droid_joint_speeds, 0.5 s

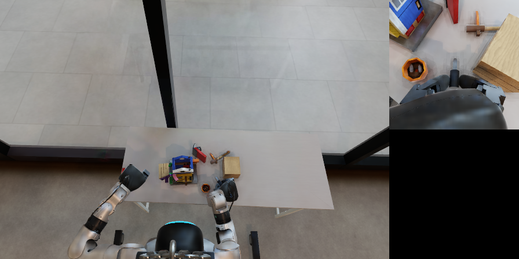R joints -18 -9 10 -9 20 87 -65, 294 -166 33, 48 32 -82, 53 -85 -2, 14, tips -19 78 127, -19 98 122, -51 43 53. L joints -7 70 -10 -25 44 -8 -12, 281 190 172, 26 11 -96, 58 -81 6, 0, tips 18 80 120, 12 81 120, 47 33 51. Camera 31 -30 1110, 45 -1 -89, 0 -100 2

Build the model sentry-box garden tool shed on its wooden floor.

[0.10, -0.13, 0.02, -0.25, 0.07, 0.05, 0.06, 1.00, 0.000, 0.000, 0.000, 0.000, 0.000, 0.000, 0.000, 0.000, 0.000, 0.00, 0.00, 0.00, 0.00, 0.00, 0.00, 0.00, 1.00, 0.000, 0.000, 0.000, 0.000, 0.000, 0.000, 0.000, 0.000, 0.000]
